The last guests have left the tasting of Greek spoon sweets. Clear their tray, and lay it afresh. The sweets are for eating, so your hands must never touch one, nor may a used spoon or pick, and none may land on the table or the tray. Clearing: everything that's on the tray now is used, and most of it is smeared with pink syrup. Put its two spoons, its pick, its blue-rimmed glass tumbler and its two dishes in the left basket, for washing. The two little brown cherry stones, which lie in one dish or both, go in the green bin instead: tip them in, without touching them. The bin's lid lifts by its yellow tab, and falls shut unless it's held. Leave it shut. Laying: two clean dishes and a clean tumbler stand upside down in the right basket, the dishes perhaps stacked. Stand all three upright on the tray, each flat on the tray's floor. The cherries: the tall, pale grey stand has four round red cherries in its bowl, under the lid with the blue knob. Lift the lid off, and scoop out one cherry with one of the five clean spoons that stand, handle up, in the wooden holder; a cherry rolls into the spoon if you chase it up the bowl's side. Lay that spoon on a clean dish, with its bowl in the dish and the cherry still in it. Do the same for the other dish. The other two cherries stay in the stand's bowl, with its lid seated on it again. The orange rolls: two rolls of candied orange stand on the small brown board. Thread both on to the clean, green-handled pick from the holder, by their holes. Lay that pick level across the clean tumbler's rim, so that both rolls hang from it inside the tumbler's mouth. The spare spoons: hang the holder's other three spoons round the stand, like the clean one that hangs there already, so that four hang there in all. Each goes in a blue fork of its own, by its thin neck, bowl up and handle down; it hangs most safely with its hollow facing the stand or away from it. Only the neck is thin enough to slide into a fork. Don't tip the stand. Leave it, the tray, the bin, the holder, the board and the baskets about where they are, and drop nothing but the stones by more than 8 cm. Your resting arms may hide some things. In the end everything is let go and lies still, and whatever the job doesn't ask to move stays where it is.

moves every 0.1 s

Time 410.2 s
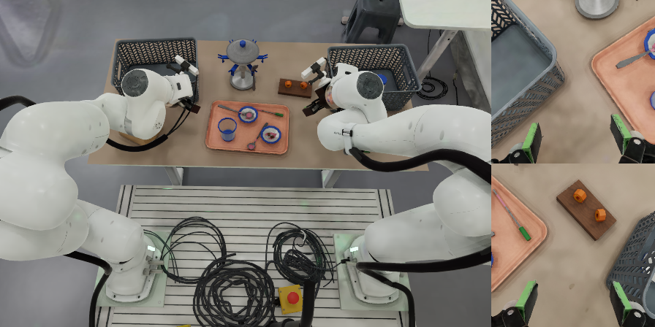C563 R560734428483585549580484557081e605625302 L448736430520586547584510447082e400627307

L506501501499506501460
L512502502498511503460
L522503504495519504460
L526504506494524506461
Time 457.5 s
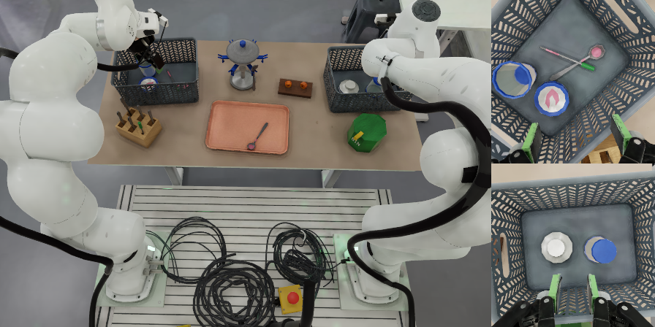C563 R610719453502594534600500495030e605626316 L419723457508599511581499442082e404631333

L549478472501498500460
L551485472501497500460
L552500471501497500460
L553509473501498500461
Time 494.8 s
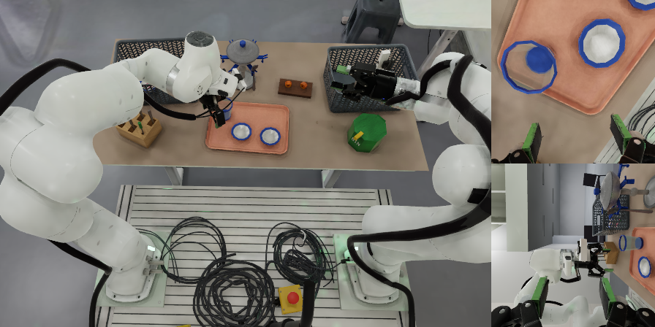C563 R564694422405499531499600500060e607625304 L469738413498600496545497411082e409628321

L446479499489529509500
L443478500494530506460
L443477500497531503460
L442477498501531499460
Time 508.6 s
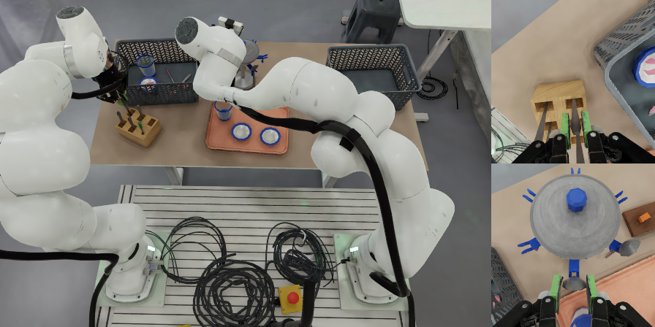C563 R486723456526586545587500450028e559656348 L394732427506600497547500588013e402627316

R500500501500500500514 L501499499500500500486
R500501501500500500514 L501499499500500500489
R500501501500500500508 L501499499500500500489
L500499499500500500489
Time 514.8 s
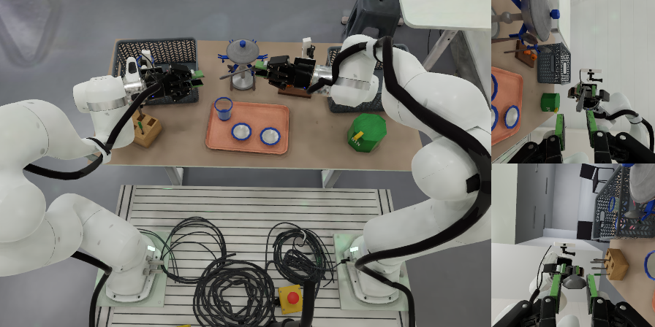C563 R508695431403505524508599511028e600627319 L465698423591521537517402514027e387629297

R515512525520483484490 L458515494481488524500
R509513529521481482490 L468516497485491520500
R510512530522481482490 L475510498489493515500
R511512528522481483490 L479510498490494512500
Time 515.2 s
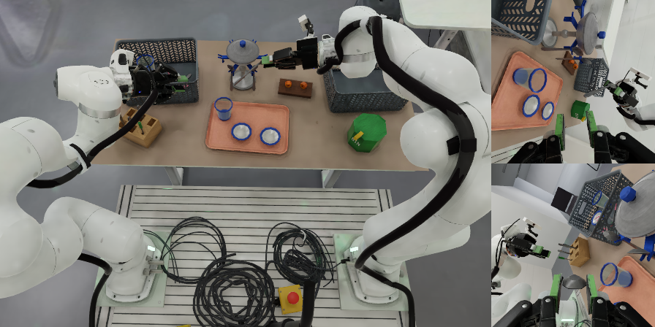C563 R513700441403523506524588542028e600630333 L453702422578548540536413534027e388632286

R511513528522481482490 L478509498490493513500
R511513529522481482490 L469511498487491517500
R511512529521482482490 L459515497483488522500
R511513529521482482490 L454516496480487525500
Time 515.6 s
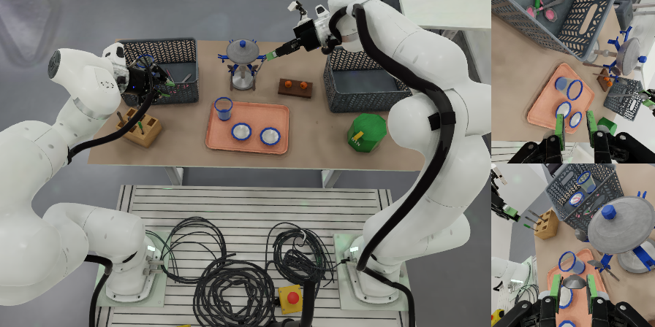C563 R518707455415552492528557577028e598637347 L438709421554576537551436558027e397632283

R511513529522481482490 L456514496480487525500
R512512529522481482490 L456516498481487525500
R512512529521482482490 L456516499481487525500
R511513529521483482490 L457516498481488524500
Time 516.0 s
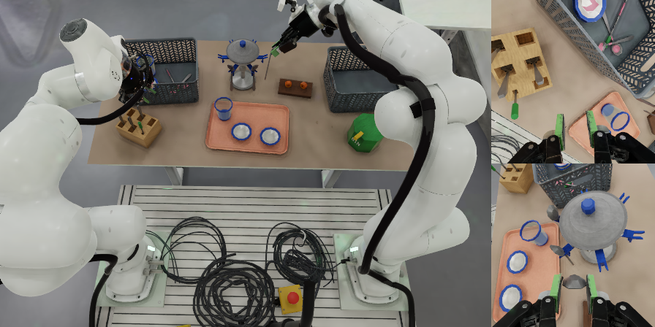C563 R523713467435575492514522597028e595643355 L420716419517597519554475580027e407630289

R509515529521483483490 L458516498482488523500
R501517522516488488490 L470518500487491517500
R496518515510492492490 L480519501492494511500
R496511506504496496490 L491511501497498505500
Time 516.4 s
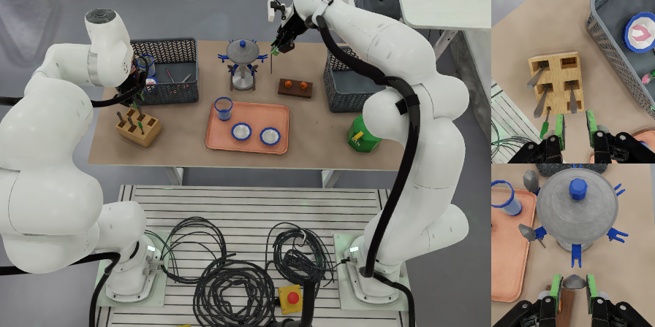C563 R524719474448585499500501600028e591647359 L410723419496600503547499588027e410628300

R499502502 L495502501
R502496500 L499497501
R502498499
hold
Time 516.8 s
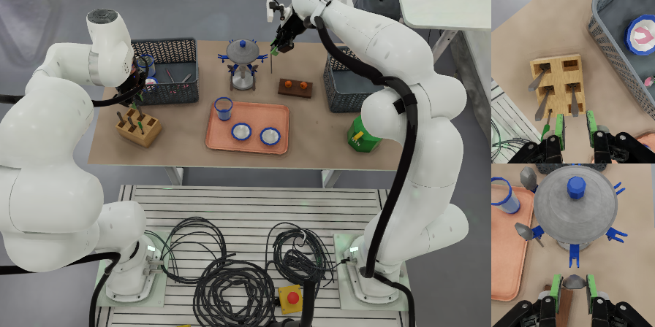C563 R524720475449586499499501600028e591648360 L409724419494600503547500588027e410628301

hold
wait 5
R495500500 L500506500
R491500501 L500511500
R488502501 L500516501
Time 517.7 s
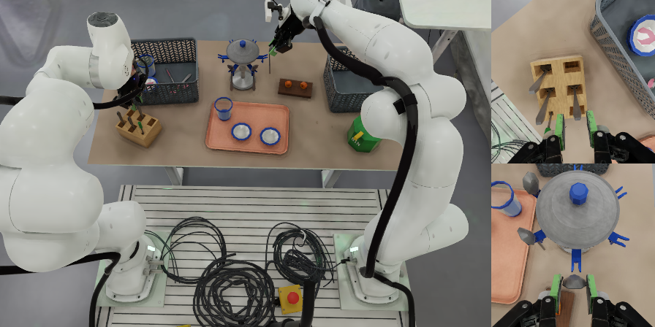C563 R522720474449586499499501600028e590648360 L409725419494600503547500588027e410628301

R489504503 L501515502
R493507502 L501514502
R496507501 L501513501
R499505501 L501508501500499500474
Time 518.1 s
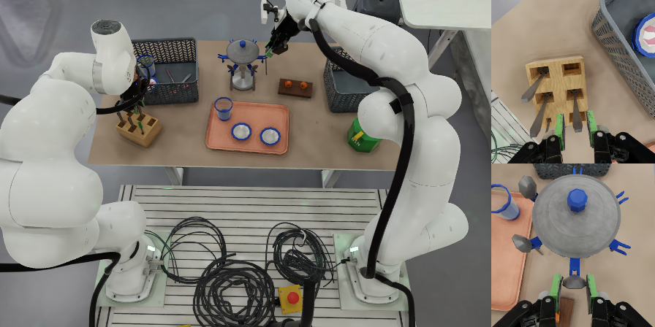C563 R519722474449586499499501600028e589649361 L409732419494600503547500588026e410628303

R500503501 L501503501500499500474
R499501501501501500514 L501499501500500500476
R499501501501501500514 L501500501500500500486
R499501501501500500514 L501500500500500500489
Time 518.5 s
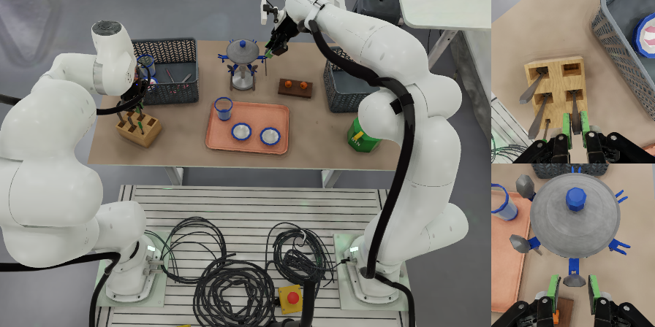C563 R519722475449586500500500600037e589649361 L409732419494600503547500588012e410628303

R500500501500500500508 L501500500500500500489
L501500500500500500489
hold
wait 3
R503488500 L500487500
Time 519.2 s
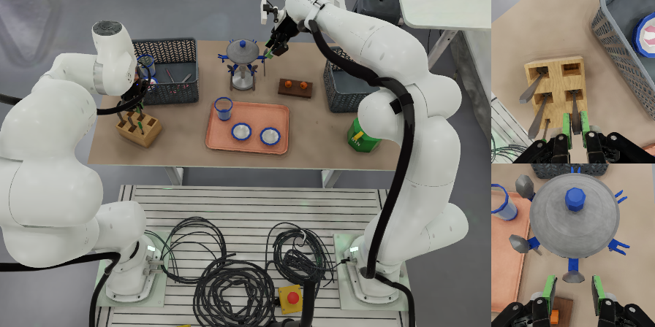C563 R519722475449586500500501600042e589649361 L409732419494600503547500588012e410628303

R506475500 L500473500
R507467489491506506508 L500457499
R506470479483512512508 L500452498
R504482474479515517507 L512455501504504493490
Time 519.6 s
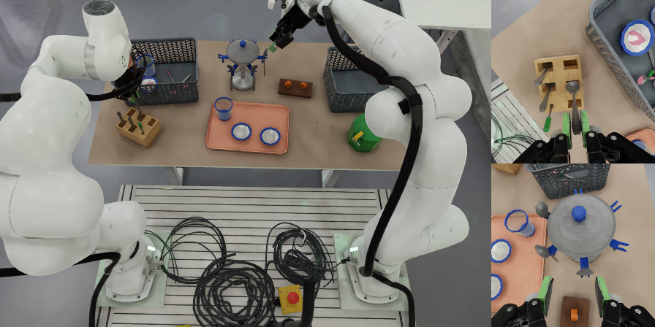C563 R521710470439579493511517598050e593646358 L410715420495600505547498588012e410628297

R502488472478517517500 L525458503509507487490
R499490470477518518500 L539474503515511479490
R500488471478518518500 L546487503518514475490
R501488471478517518500 L550496505520514473490
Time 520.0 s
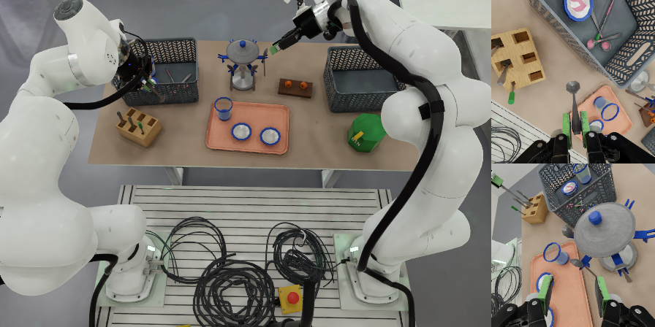C563 R521705459418556489526553581050e599639351 L427704421527594523556465575012e406630287

R501489470478517517500 L549495505520514474490
R500489471477517517500 L551491505520514474490
R500488471478518517500 L550492505520514473490
R501488471478518517500 L538494505516511479490
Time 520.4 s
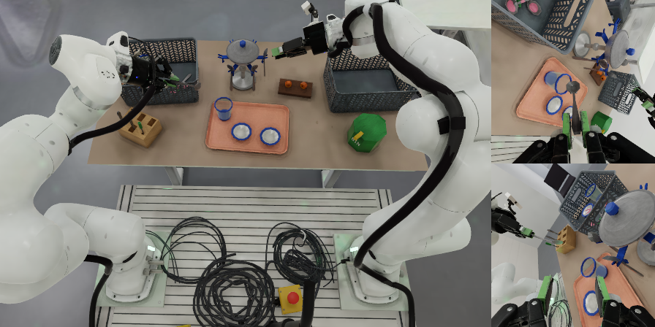C563 R521701450406534495526579555050e602634342 L446701423560572536550432553012e397632283

R501489470478518517500 L528496505511508484490
R500489471477518517500 L523495505509507487490
R500489472477518517500 L524495505510507486490
R492490474479517516500 L524497504510506487490
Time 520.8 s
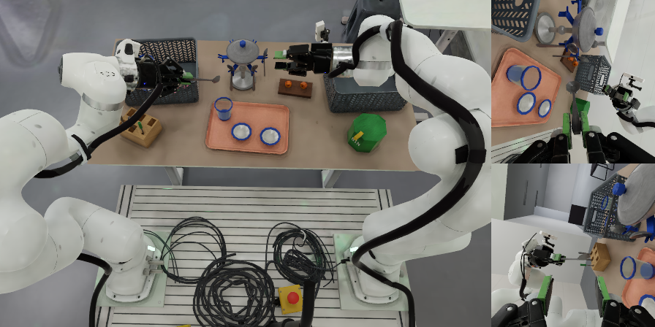C563 R521695438402507516510598516050e602628326 L459698424579549537537414534012e389631289

R484491475481516514500 L524496504510506487490
R475496484489510508500 L524496504510507487490
R474499492495505503500 L524495505511507486490
R485500501 L531494506513509482490
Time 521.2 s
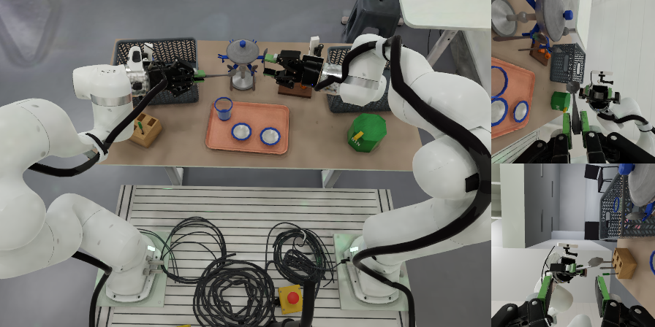C563 R512692432404499527500600501050e600626317 L470696425591526533522404518012e389629298

R496503501 L539493505516511478490
R502502500 L532496507513509482490
R501502499 L521498507509505488490
R500502498 L508495503505502495490
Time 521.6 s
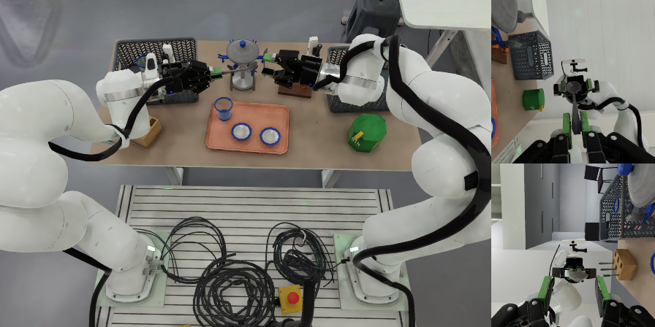C563 R511692433404499528499600500050e600626318 L482694426597501524501400501012e394627313

R500502498 L501498500
R500501498 L497502501
hold
hold
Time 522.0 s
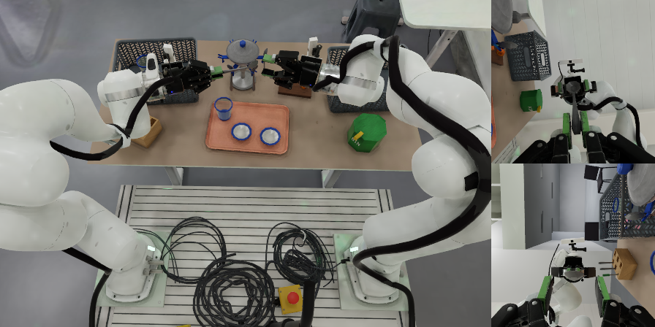C563 R511693432404500528500600500050e600626318 L482694426597500524500400500012e394627313

hold
hold
hold
hold
R493501501
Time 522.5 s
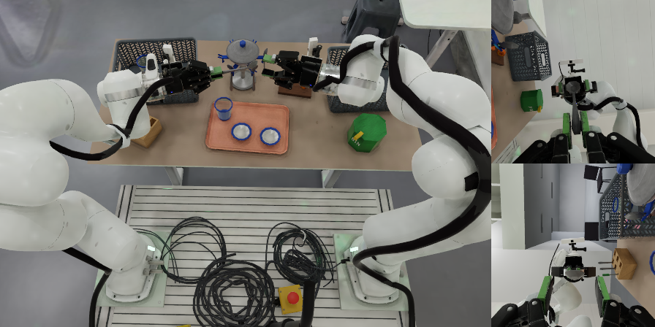C563 R511693432404500528500600500050e600626318 L482694426597500524500400500012e394627313

R486501502
R482500503
R484501503
R487501502
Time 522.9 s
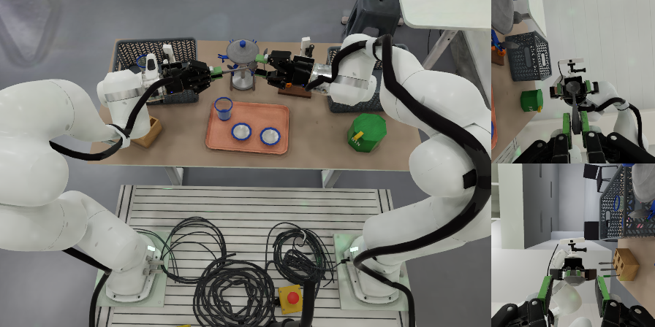C563 R505693432404500527500600500050e599627319 L482694426597500524500400500012e394627313

R488500502
R492500502
R497500502
R500501502500500500460
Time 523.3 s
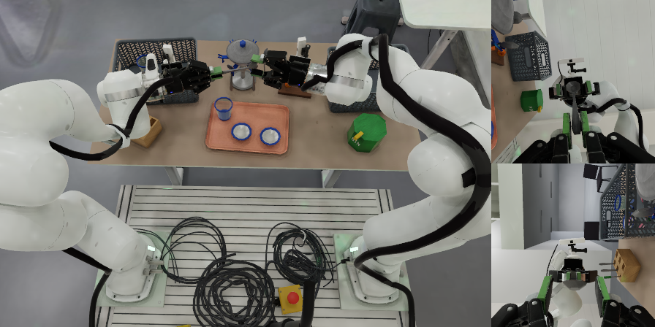C563 R503693432404500527500600500050e599627320 L482694426597500524500400500012e394627313

R499500502501500500460
R499500502501500500460
R499501501500500500462
R500500500500500500471
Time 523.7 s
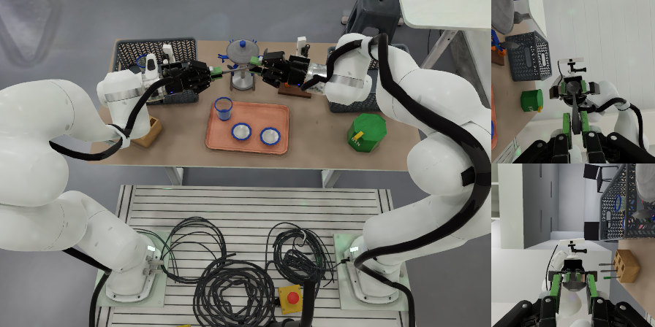C563 R503693433404500527500600501028e598627321 L482694426597500525500400500012e394627313

R500500500500500500472
R500500500500500500472
R500500500500500500472 L500499500500500500515
L500499500500500500515
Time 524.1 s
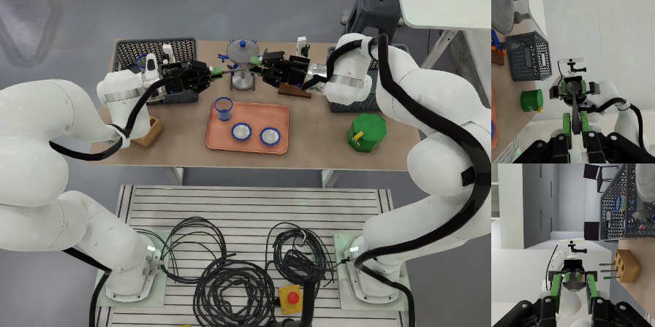C563 R503693433404500527500600501028e598627321 L482694426597500525500400500016e394627313

L488500496499500501515
L475502494498499502507
R502502510504501495490 L457506489491497507500
R505503519509502489490 L451511486485495513500
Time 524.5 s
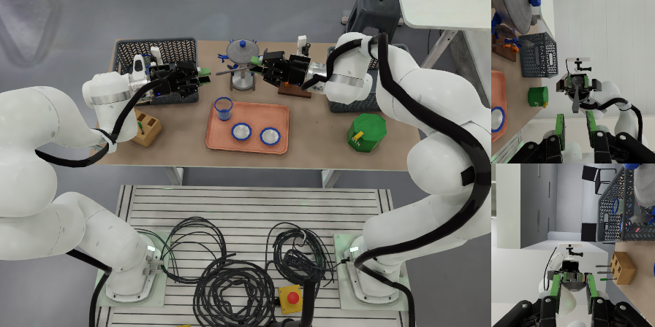C563 R503694435404504529505600505028e598627322 L470696424596509527507401509027e390628305

R495504537515503481490 L450514486481493519500
R485506547519504476490 L453515486479492521500
R476508555520505473490 L454519487477492522500
R477508555521505473490 L454518487477492522500
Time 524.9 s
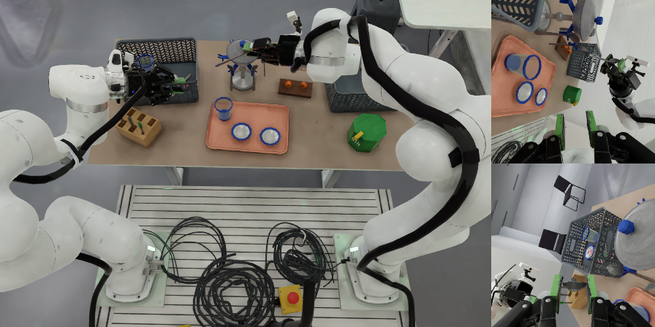C563 R498697454412527539540587530028e594631331 L450703419584545530532414539027e386631289

R480506555521505473490 L452519487477492522500
R479506555521505474490 L453517487477492522500
R478507555521505474490 L452517487476492522500
R479508555521506474490 L452517487476491522500
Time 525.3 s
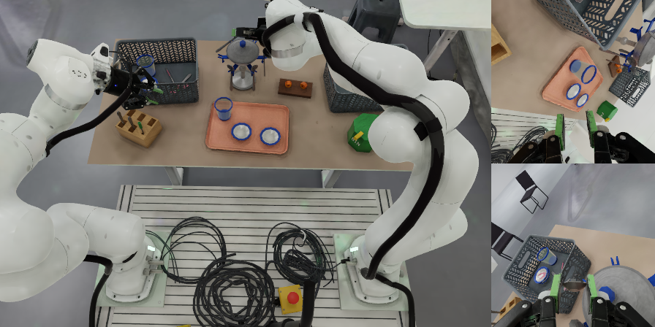C563 R491700476429544555570552549028e584639345 L430710414562577519548445568027e393631285

R484508544516505479490 L452517488477492522500
R488506533512504485490 L453517488477492521500
R494504527510502487490 L455517488478492520500
R494503529510503487490 L457518489479493519500
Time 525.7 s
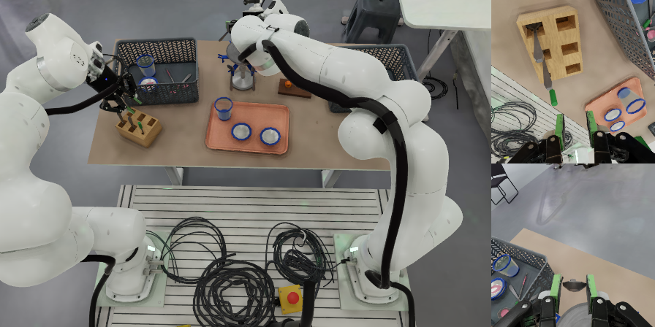C563 R486703490444548567582524552028e573649352 L410717409534594497550484585027e399629293

R490509523507502488490 L470520492485495514500
R492512519504502489490 L481520496490497509500
R497512519502502489490 L493513498496498503500
R497510520502502488490 L498504499
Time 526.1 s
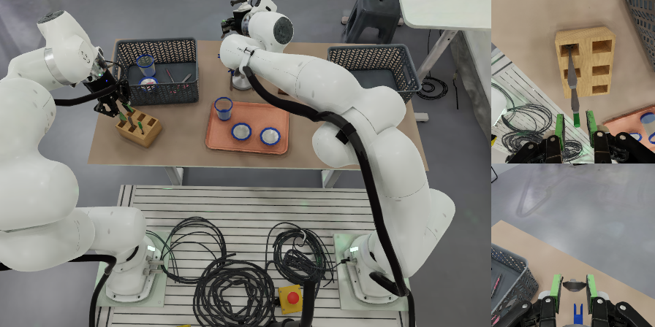C563 R483708497454553571586506551028e562658353 L404723407524596487547500588027e400627301

R495519513495501487490
R499527507487501487490
R504522504484501489490
R503515503487500492490
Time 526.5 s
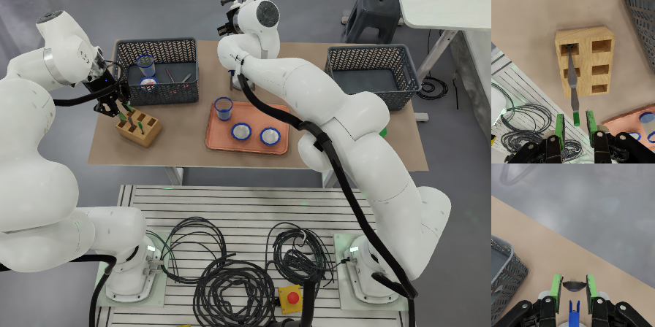C563 R482717499464570561586500551028e556665354 L404723407524596487547500588027e400628300

R501510502493500496490
R501503503
R502499502
hold
